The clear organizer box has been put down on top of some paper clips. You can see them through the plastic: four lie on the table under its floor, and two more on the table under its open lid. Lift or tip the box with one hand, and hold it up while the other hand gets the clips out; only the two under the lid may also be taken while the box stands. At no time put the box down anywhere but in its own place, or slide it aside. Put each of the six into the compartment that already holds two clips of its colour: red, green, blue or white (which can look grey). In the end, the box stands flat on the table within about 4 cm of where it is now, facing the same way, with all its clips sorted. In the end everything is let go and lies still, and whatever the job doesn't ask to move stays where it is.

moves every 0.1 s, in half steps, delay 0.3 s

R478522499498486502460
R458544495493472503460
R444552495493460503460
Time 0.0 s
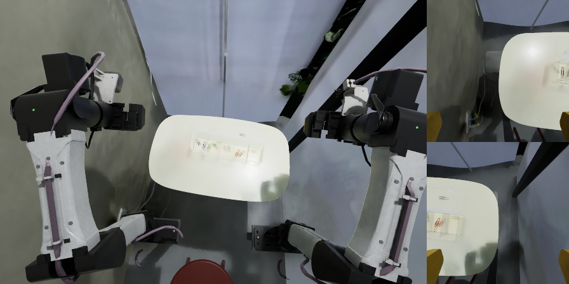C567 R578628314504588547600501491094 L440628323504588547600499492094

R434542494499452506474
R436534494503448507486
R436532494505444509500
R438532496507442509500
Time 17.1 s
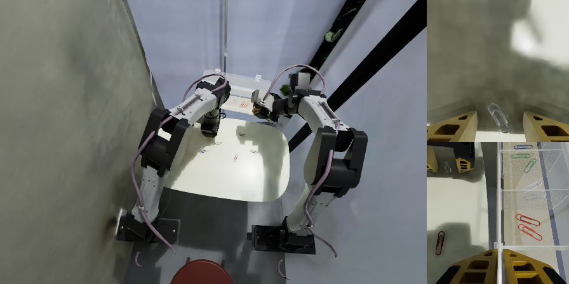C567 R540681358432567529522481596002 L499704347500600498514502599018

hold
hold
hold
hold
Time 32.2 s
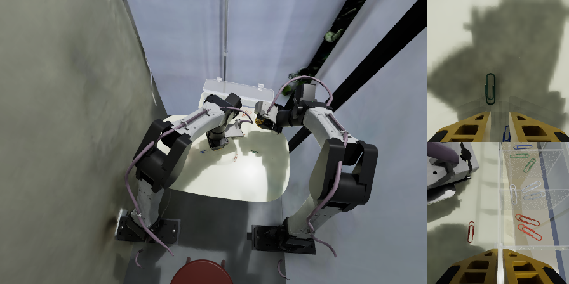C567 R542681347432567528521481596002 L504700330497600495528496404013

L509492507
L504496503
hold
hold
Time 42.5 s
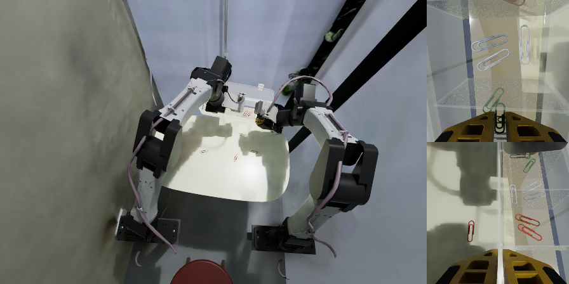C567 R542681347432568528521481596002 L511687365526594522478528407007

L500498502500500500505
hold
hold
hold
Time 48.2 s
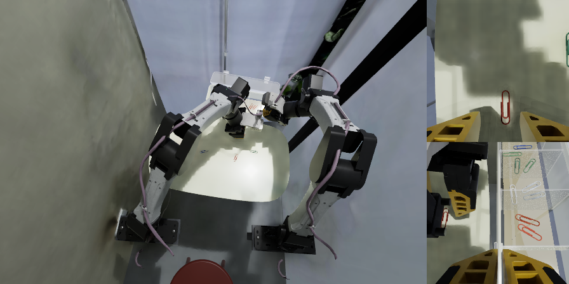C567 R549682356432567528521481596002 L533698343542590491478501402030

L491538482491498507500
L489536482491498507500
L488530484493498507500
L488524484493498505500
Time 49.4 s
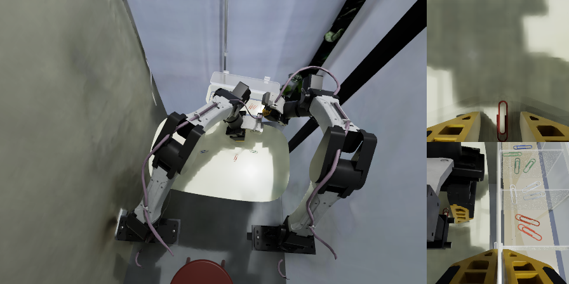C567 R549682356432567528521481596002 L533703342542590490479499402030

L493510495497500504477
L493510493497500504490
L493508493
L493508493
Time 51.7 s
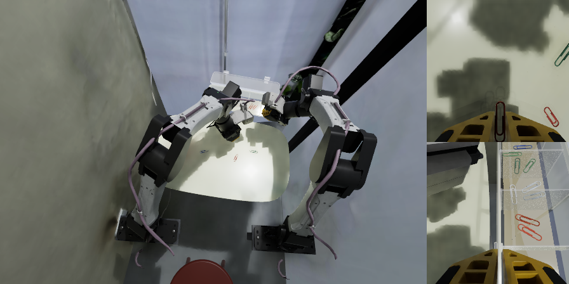C567 R549682356432567528521481596002 L522695337536593491550472418007

L482426524497440495500
L480428521495440495500
R488500484 L482428524497440493500
R476500470 L482428522497440493500
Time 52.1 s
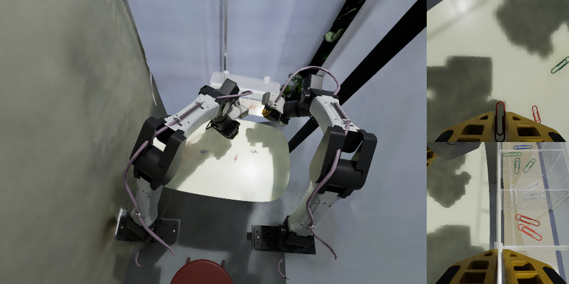C567 R549682356432567528521481596002 L519691337536593494571468437007

R465500452 L482426522497440493500
R455488440 L482426522497440493500
R452476444 L482428524497440493500
R456476446 L480428523497440493500
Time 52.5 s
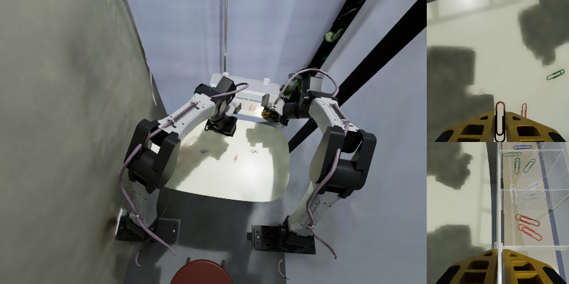C567 R548685353431567527522483596002 L517688337536593497586465462007

R463484450 L480428521497440493500
R467490452 L482426522497440491500
R471492455499504496499 L482426524497440491500
R474492458499504496499 L482426524497440491500
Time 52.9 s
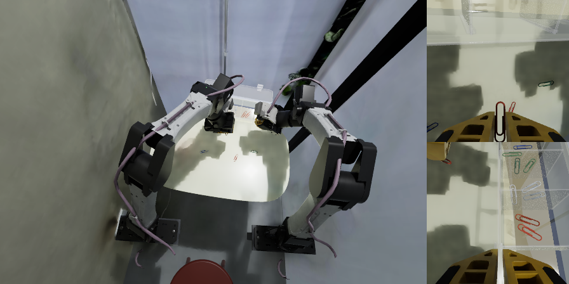C567 R540682345430566528520481596002 L514684337536593499593464490007

R484492471499504494499 L484426524499442492500
R493494483501506494499 L488420526500442490500
R500496490501506494499 L491416531502440490500
R502496488501504494499 L494412536502440488500
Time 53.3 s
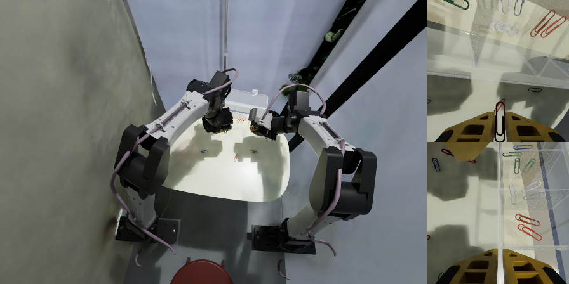C567 R536682340430566527520483596002 L512680337535594501592465519007

R500496488501502494499 L503408543504440488500
R500494488503502494499 L509404548506440487500
R499496492 L514410551506438487500
R501498496 L519422547504440486500
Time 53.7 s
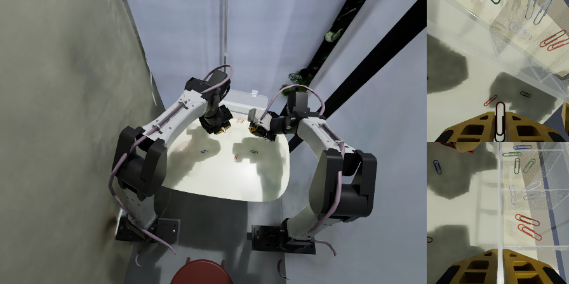C567 R536682340431567527521483596002 L511677337534594501583469547007

L523434544502440488500
L528446543500440488500
L534458540496440489500
L538464540496442489500
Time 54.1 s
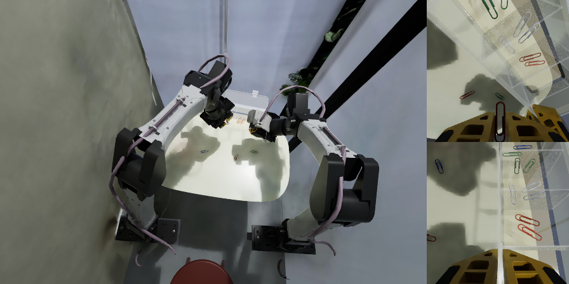C567 R536681339432568529522481596002 L513670341536593509565468569007

L540466543496442487500
L540468543496440487500
L529466537502456490500
L527468537506468491500
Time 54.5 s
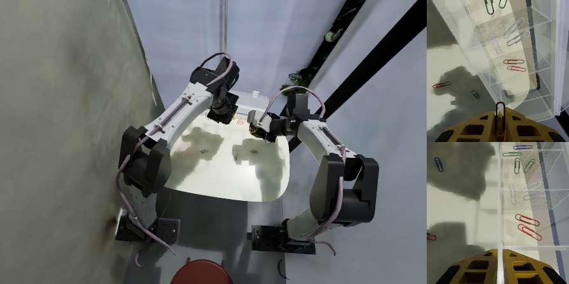C567 R536682339432568529522481596002 L518670344535593512543473586007

L525468536509478491500
L527470537511484492500
L525468534511488494500
L523470532513492494500
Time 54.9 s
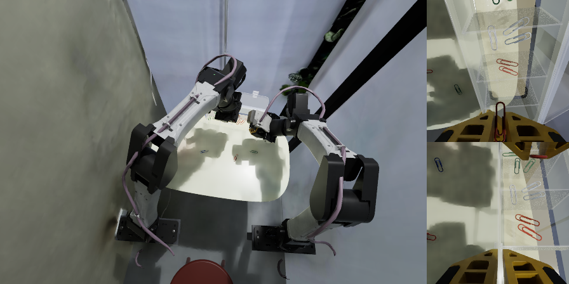C567 R536681339432568529522481596002 L522672346533593513526478594007

L519470531513494494500
L520472529513496494500
L519474531515496494500
L519470531515498494500
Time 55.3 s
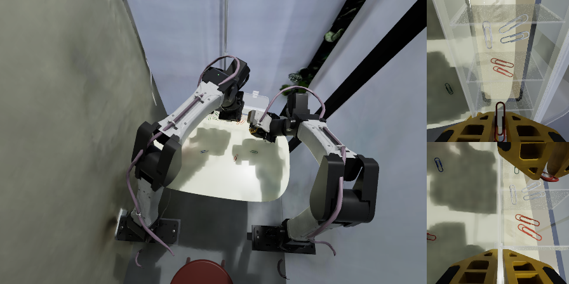C567 R536681339432568529522481596002 L524674347533593513522479595007

L514466526515498494500
L512464526513498494500
L512462524513498494500
L510462524513498494500
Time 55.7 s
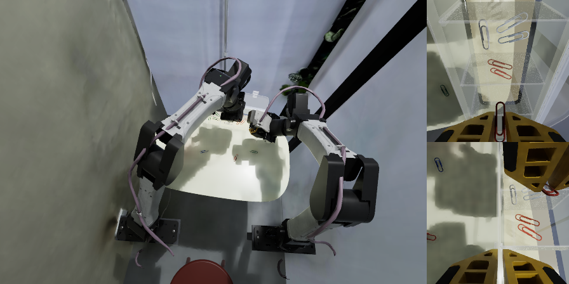C567 R536681339432568529522481596002 L525676348533593513521479595007

L510462524513498494500
L509466520513500496500
L506476513509500497500
L503486507
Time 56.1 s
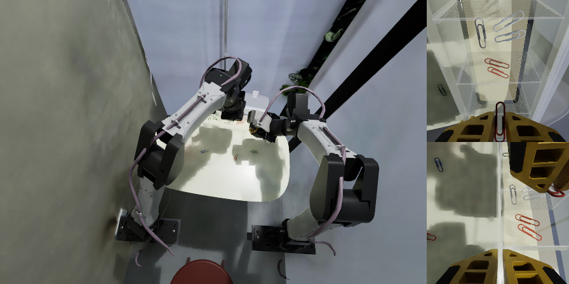C567 R536681339432568529522481596002 L526674350534593516521476595007

L502492502
L500494502
L500494500
L500494500
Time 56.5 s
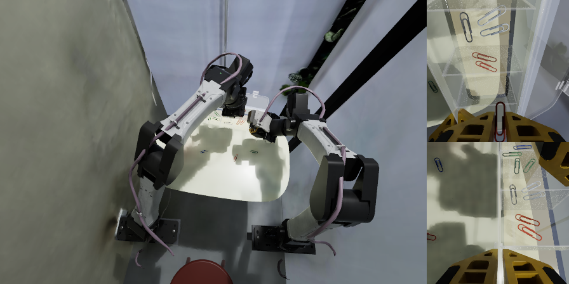C567 R536681339432568529522481596002 L526672351535592519520473594007

L500496500
L500496500
L500496500
L500496500
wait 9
L509514497498502502500
L515530496493502505500
L517546495491502507500
L513566492486502510500
L506576491484500512500
L501570492486500512500
L499558494488498510500
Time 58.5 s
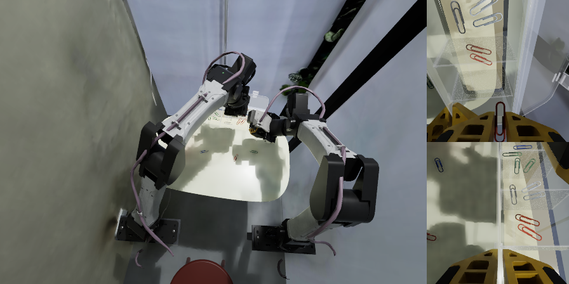C567 R536681339432568529522481596002 L529672351535592518522473594007

L499552494488498510500
L499552494489498508500
L497548495489498508500
L497548493489498508500
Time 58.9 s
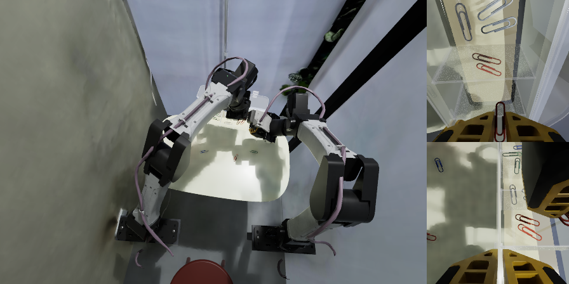C567 R536681339432568529522481596002 L530678351533593515523477594007

L497550493489498508500
L497552491489498508500
L497548491489498508500
L497542491491498507500
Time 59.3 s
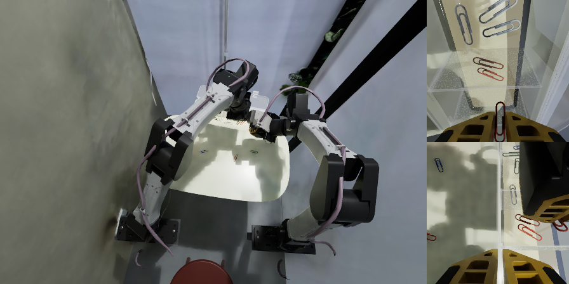C567 R536681339432568529522481596002 L530680351532594514523478595007

L495538493491498507500
L495536493491498507500
L495536493491498507500
L495536493491498507500
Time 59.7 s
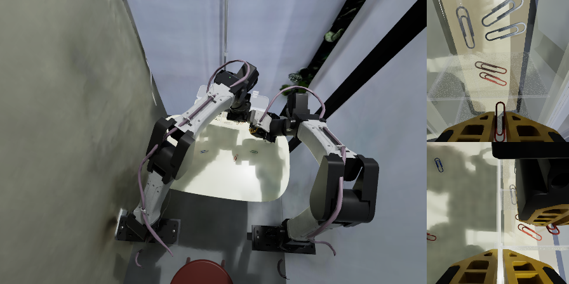C567 R536681339432568529522481596002 L530681351531594513524479595007

L495532493493498505500
L497518495
L496508497
L498508498
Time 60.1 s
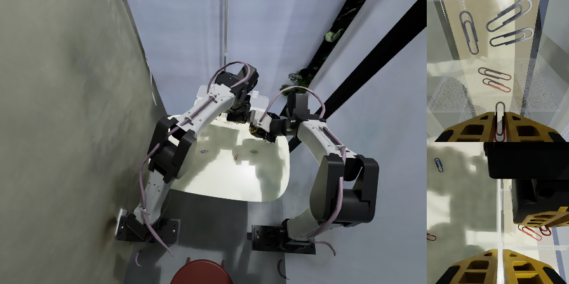C567 R536681339432568529522481596002 L530685350529595510524482596007

L498508498
L498508498
L498506498
L496506497
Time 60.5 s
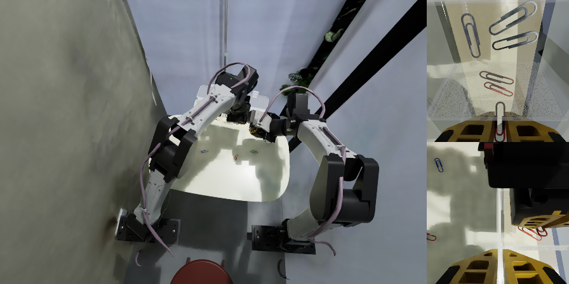C567 R536681339432568529522481596002 L530685350529595510523483596007

L496506497
L498506498
hold
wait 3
L500500500500500500514
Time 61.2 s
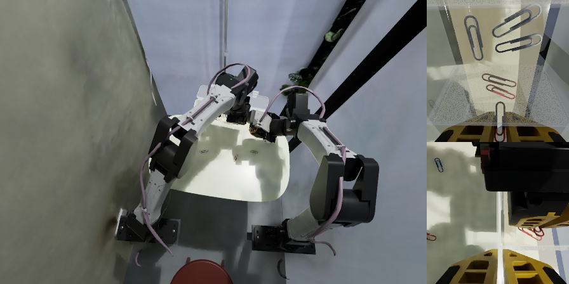C567 R536681339432568529522481596002 L530686350529595510523483596007

L500500500500500500508
hold
hold
hold
hold
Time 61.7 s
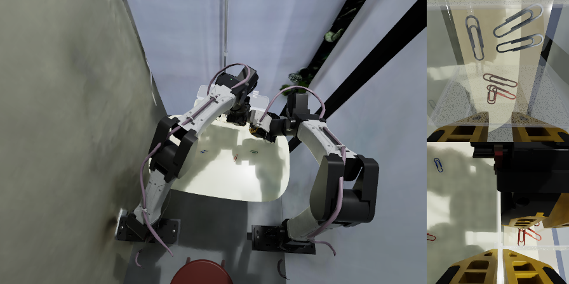C567 R536681339432568529522481596002 L530686350529595510523483596015

hold
L498484502502500498500
L497468504507500497500
L495446503509500493500
L493426505514500490500
L481406495514500490500
L470388485514500490500
L455398465511504496500
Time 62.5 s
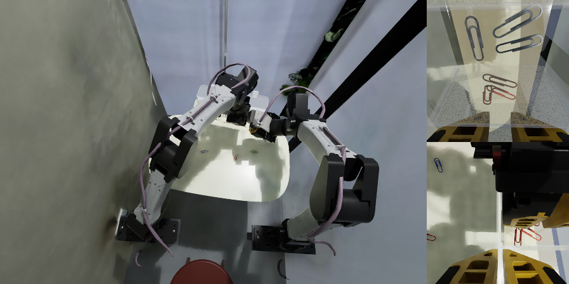C567 R536681339432568529522481596002 L529686350528595510523483596015

L441422450508508501500
L443444453505508505500
R506496511 L452458444505512509500
R515492523 L464464434504514511500
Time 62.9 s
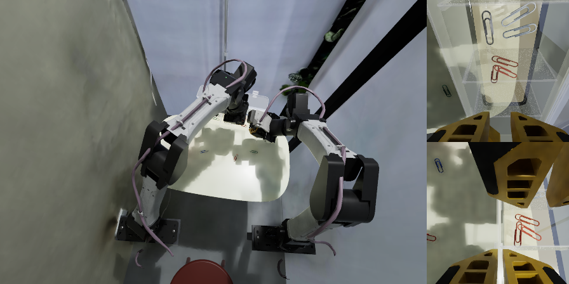C567 R536681339432567529522481596002 L525675344530595512524481595015

R519488533 L469464426504516513500
R526484555 L501470427504518513500
R537494562 L527480431504520513500
R540502557 L533490442504516513500
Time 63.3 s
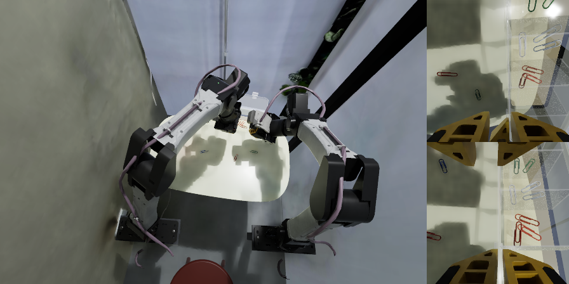C567 R536680339432568528521482596002 L517674334522597508530486594015

R541506559 L536510463502514514500
R541506561 L541530482499512516500
R534506554 L535528499500508512500
R536512554 L540530506500508510500
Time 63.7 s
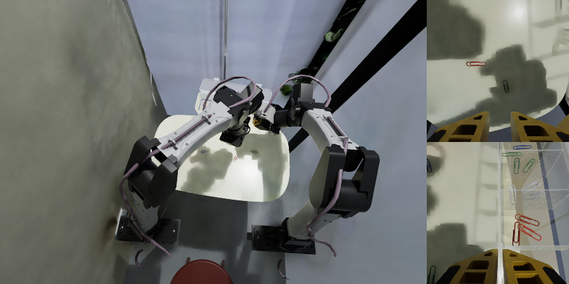C567 R540678346432568528521482596002 L523675323516599505542489590015

R536514554 L543524511501508508500
R539518559 L550528514501510506500
R540518557 L545538507498510510500
R536516552 L537536508499510508500
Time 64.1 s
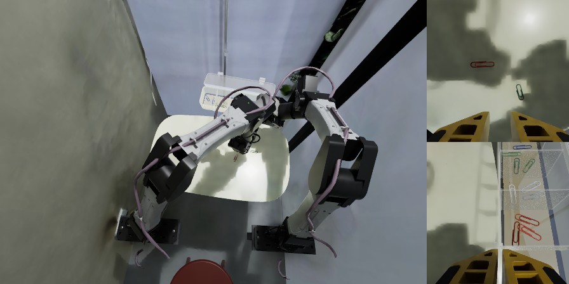C567 R544678354432568528521482596002 L529684322507600502547495588015

R531518545 L534524513501508504500
R525522532 L528504513504506501500
R519520521 L526498512504506499500
R516516515 L523496510504506499500
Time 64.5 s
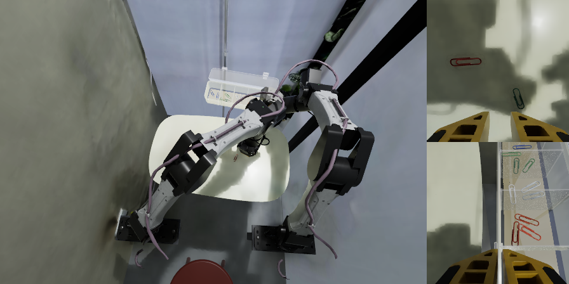C567 R548679361432568528521481596002 L535694322500600498551502586015

R514512514 L523498510502506500500
R514512514 L517496507502506500500
R514514514 L519496509504506499500
R514516512 L519494509505506497500
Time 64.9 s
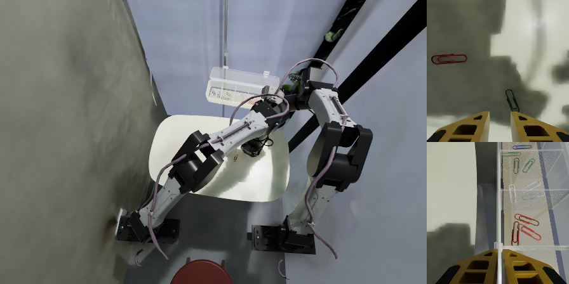C567 R549680362432568528520480596002 L538696322499600497552503585015

R513514508 L521494509505504497500
R507508505 L519496509503504496500
R503500505 L517492509503504496500
L513488506503504496500
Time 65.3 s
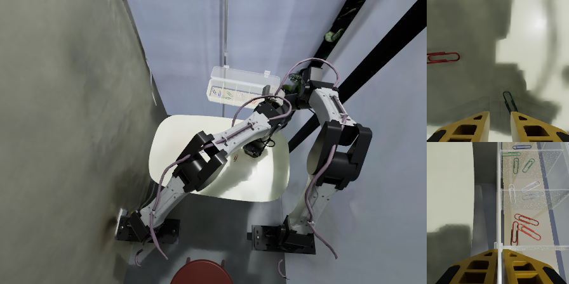C567 R550682363432568528521481596002 L539699322498600497553504585015

L511484506505504497500
L511482506505504497500
L509482506503504496500
L509482507503502496500
